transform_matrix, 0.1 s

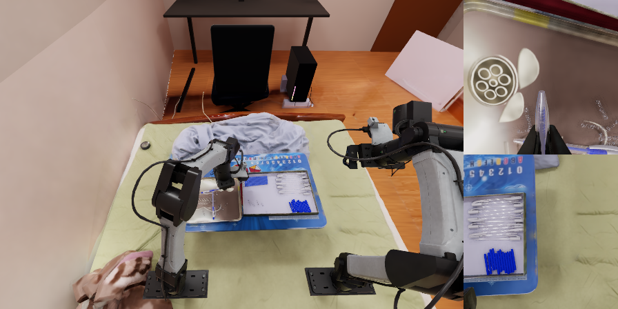R 273 -325 312, 48 -2 -88, -4 -100 0, 98. L 344 113 59, 0 0 -100, -96 -28 0, 7. Camera -108 77 804, 65 0 -76, -2 -100 -2
right matrix: 0.877 -0.037 0.479 0.273 -0.032 -0.999 -0.018 -0.325 0.479 0.000 -0.878 0.312; gripper: 0.098
left matrix: 0.282 -0.959 -0.002 0.344 -0.959 -0.282 0.003 0.113 -0.003 0.001 -1.000 0.059; gripper: 0.007

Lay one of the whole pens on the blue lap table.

left matrix: 0.286 -0.958 -0.008 0.344 -0.958 -0.286 0.002 0.112 -0.004 0.007 -1.000 0.058; gripper: 0.000
